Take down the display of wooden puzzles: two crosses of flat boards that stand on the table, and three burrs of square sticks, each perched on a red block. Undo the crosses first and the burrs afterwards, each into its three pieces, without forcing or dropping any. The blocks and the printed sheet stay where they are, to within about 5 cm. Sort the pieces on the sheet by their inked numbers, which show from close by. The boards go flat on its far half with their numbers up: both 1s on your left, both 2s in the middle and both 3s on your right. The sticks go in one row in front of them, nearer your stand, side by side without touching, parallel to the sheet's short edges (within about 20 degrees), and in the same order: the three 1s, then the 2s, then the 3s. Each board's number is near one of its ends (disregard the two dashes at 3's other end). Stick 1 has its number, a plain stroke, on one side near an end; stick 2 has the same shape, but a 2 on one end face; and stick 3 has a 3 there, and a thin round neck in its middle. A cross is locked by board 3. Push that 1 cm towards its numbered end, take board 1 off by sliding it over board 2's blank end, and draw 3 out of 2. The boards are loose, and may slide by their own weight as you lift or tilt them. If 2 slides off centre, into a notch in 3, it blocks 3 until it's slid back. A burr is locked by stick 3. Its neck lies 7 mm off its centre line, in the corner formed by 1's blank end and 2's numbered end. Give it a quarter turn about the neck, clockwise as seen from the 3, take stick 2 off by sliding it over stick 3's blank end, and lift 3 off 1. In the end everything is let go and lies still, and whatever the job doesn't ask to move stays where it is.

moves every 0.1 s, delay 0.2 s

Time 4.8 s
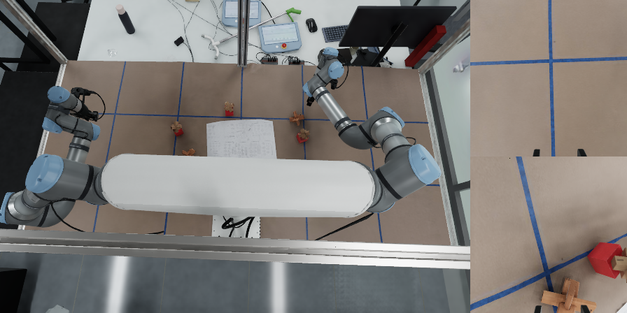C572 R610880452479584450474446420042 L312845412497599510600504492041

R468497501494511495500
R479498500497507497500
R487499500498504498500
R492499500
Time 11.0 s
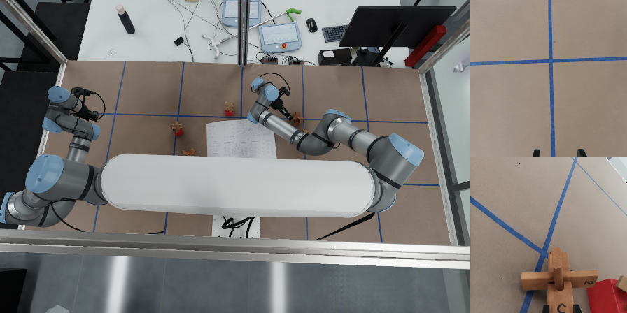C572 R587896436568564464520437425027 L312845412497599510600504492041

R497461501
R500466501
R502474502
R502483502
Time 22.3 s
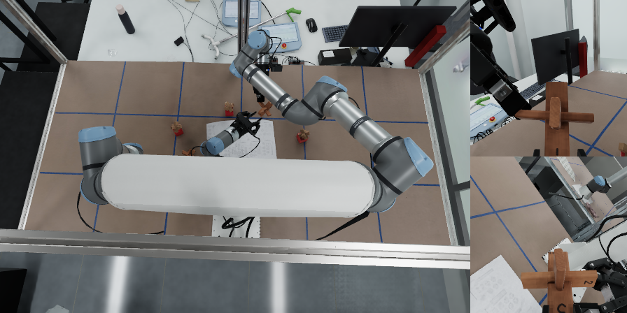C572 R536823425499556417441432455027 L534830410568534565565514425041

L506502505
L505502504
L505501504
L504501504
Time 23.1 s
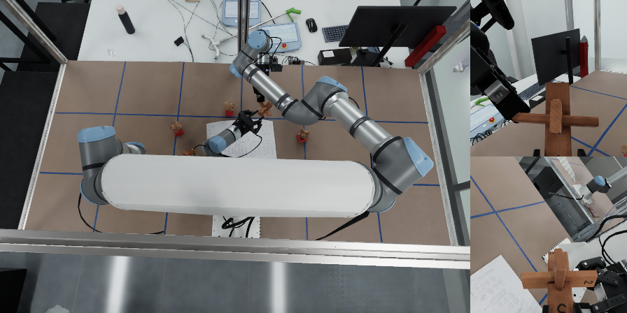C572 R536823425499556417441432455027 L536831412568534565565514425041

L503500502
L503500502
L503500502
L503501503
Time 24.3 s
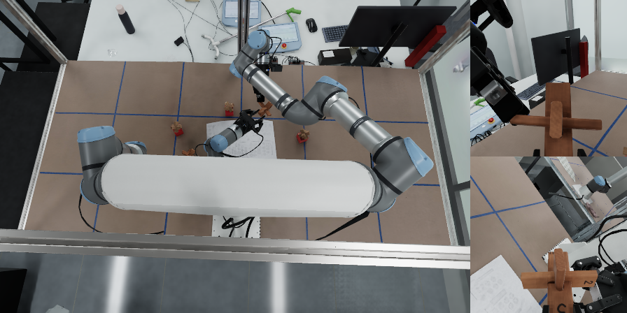C572 R536823425499556417441432455027 L538832414568534565565514425041

L499499499
L500500499500500500472
L500501498500500500472
L500501499499500500472
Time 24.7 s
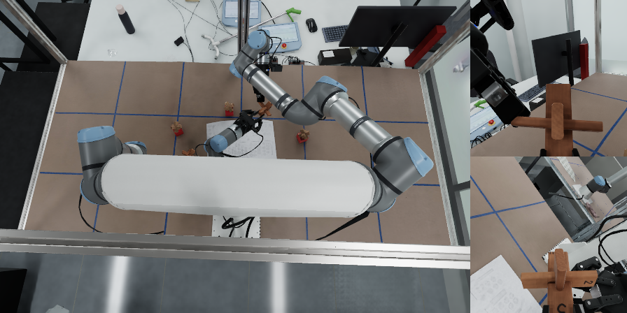C572 R536823425499556417441432455027 L538832414568533565565514425028

hold
R499500501 L499500500498502500490
R498500502 L499500500497504499490
R498500503 L499500500497505498490
R497499503 L499500501496506498490
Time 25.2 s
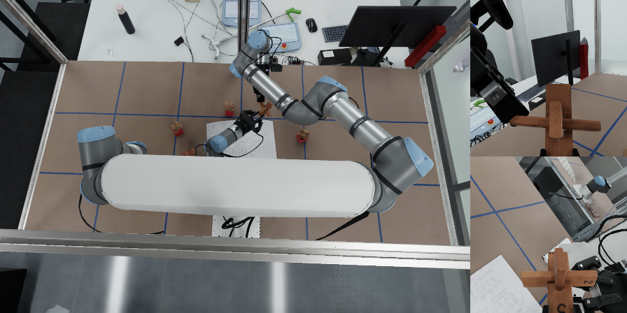C572 R536823425499556417441432455027 L538832413569533565565513425028

R497499503 L499499501497505498490
R497499503 L499499501498503498490
R497499503
R497499503
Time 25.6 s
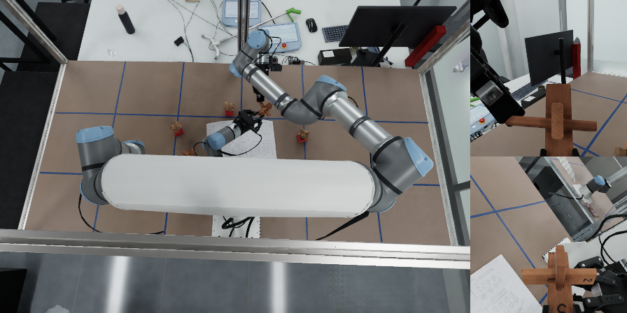C572 R535823426499556417441432456027 L538832413572534561561510422028

R498499503
R499499502
R499499502
hold
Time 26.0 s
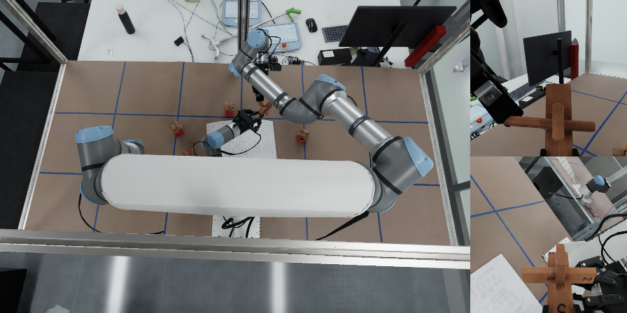C572 R535823426499555417441432456027 L537832414573534560561509421028

hold
hold
hold
hold
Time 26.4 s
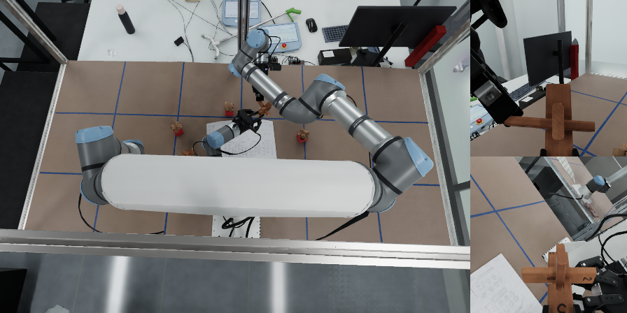C572 R534823426499555417441432456027 L537832414573534560561509421028

L501501500
L502502500
L502502500
L503503500
L503503501
L503503501
L503504501
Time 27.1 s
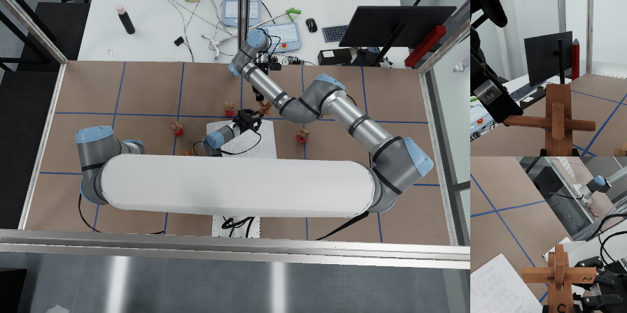C572 R534823427499556417441432455027 L538832414573533560561509421028

L503504501
L503504501
L503504501
L503504501
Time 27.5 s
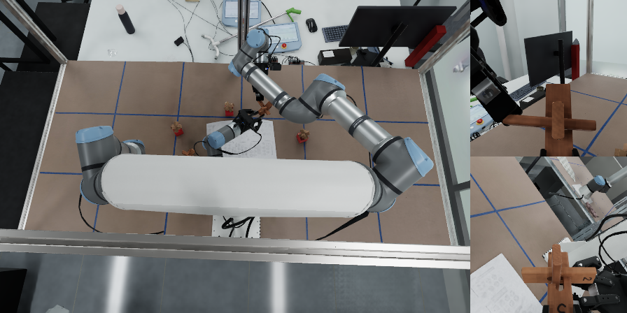C572 R534823427499556417441432455027 L538833415573533560561509421028

L503504501
L503503501
L503503501
L502502500
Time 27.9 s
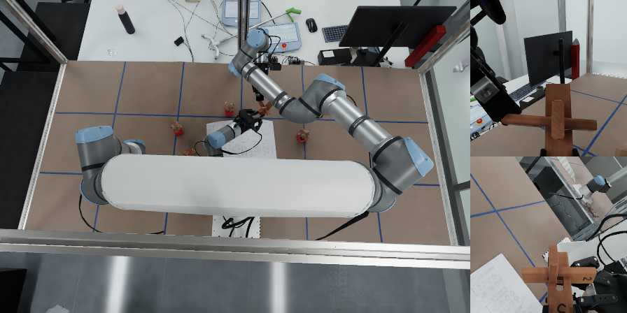C572 R534823427499556417441432455027 L539833415573533560561509421028

L501502500
L501501499
hold
L503503501
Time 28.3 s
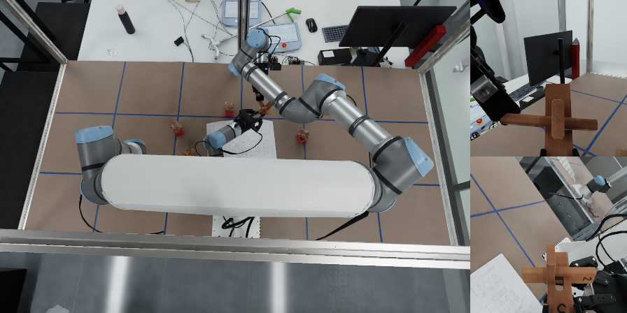C572 R534823427499556417441432455027 L539834415573533560561509421028

L505506504
L507508506
L508510507
L509511508
L509511509
L506508508
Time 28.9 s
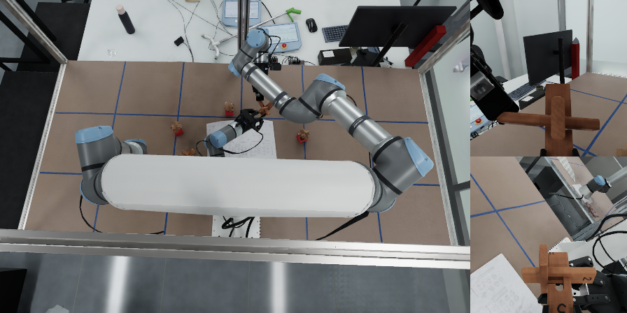C572 R534823427499556417441432455027 L540835416573533560561509421028

L506508508
L507507508
L507508508
L507508508
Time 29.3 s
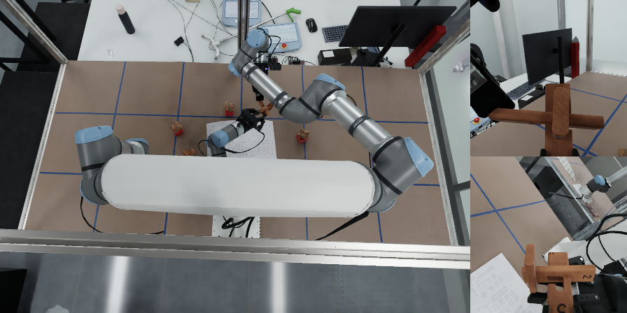C572 R534823427499556417441432455027 L543838418573534560561509421028

L507508507
L506507507
L506506506
L505506506
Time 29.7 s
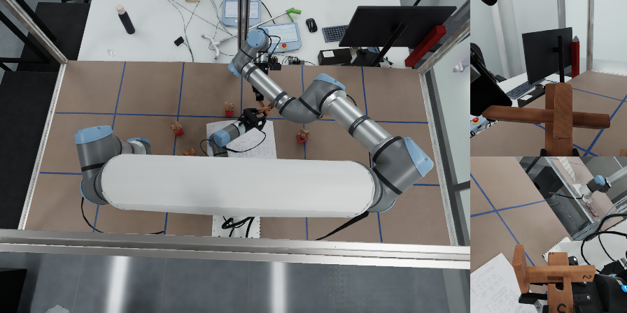C572 R534823427499556417441432455027 L544840419573534560561509421028

L504505505
L504504505
L503504505
L503503504
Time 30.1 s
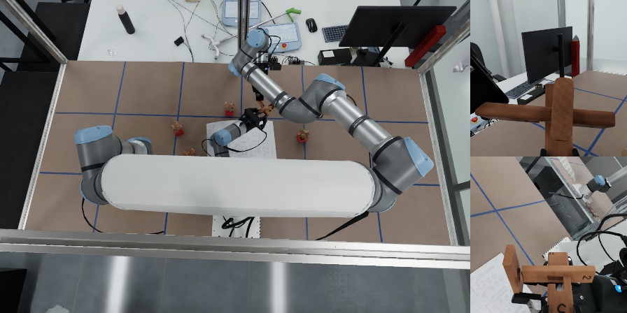C572 R534823427499556417441432455027 L546841420573534560561509421028

L503503504
L503503504
L503503504
L502502504
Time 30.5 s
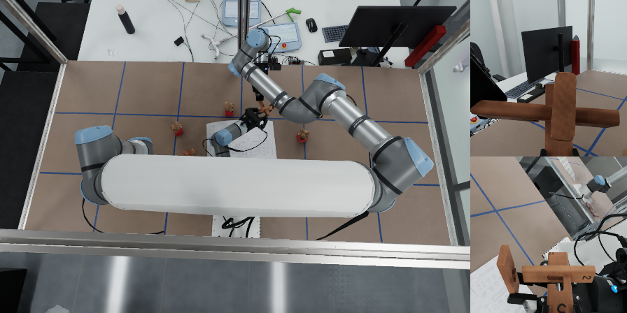C572 R534823427499556417441432455027 L547842421573534560561509421028

L502502503
L502502503
L502502503
L502502503
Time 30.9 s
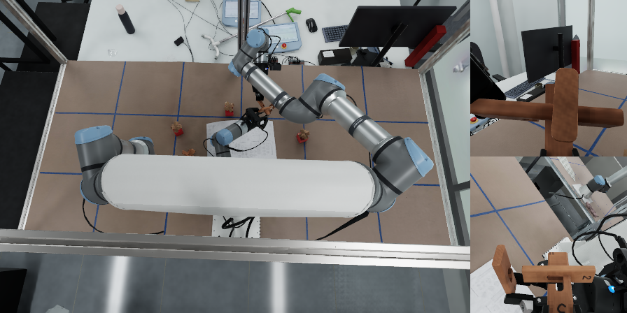C572 R534823427499556417441432455027 L547843422573534560561509421028

L502502503
L502502503
L502502503
L502502503
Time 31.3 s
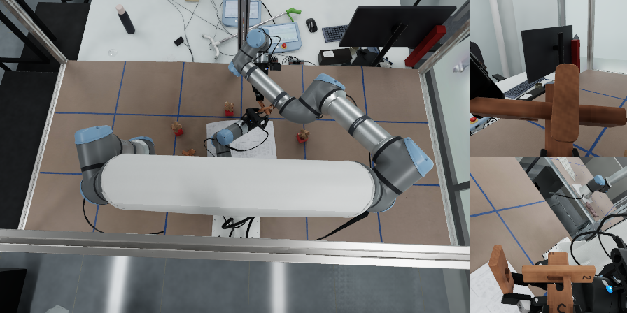C572 R534823427499556417441432455027 L548844422573534560561509421028

L501501503
L500500502
hold
hold
